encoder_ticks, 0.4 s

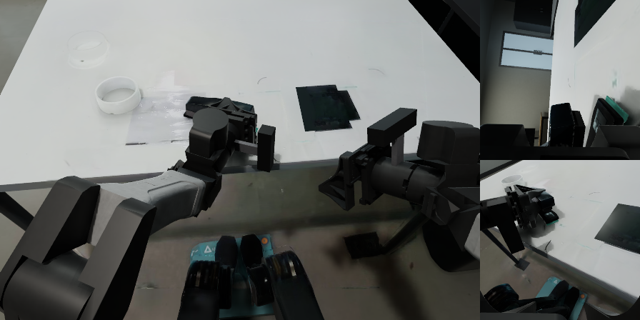R joints 9 100 71 -9 -34 -14, 436 -89 32, 55 67 -50, 71 -69 -14, 66. L joints -14 120 71 40 1 83, 592 146 46, 95 -26 -15, -18 -8 -98, 22. Camera 100 67 521, 59 5 -80, 13 -99 3
2152,3181,2856,1946,1656,1885,66,1889,3413,2859,2503,2063,2991,22

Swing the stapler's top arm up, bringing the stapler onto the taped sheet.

2150,3159,2860,1990,1647,1874,66,1926,3390,2852,2476,1911,2974,0
